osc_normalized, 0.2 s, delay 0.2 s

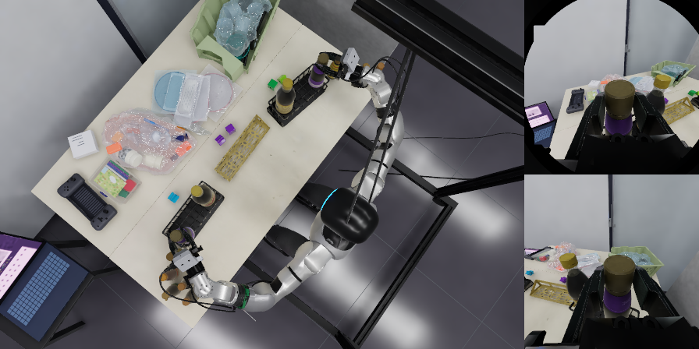R 351 -356 309, 97 24 -7, 24 -97 1, 34. L 357 329 310, 93 -35 -9, -35 -94 -1, 34. Camera 157 174 1410, 10 -12 -99, -78 -62 0

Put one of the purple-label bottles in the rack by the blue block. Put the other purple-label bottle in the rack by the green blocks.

[0.074, 0.096, -0.044, 0.003, 0.003, 0.045, 1.00, 0.104, -0.136, -0.018, 0.004, -0.002, -0.054, 1.00]
